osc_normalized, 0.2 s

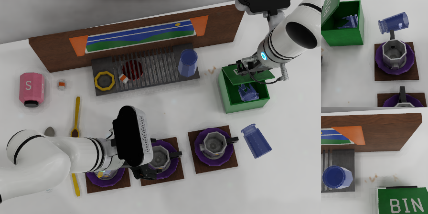R 457 -192 149, 18 1 -98, 1 -100 0, 28. L 321 44 85, 5 -51 -86, -100 -2 -5, 59. Camera 174 51 929, 29 -5 -96, -16 -99 0

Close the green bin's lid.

[0.000, 0.003, -0.021, 0.007, 0.002, -0.008, 0.60, 0.000, 0.000, 0.000, 0.000, 0.000, 0.000, -0.92]
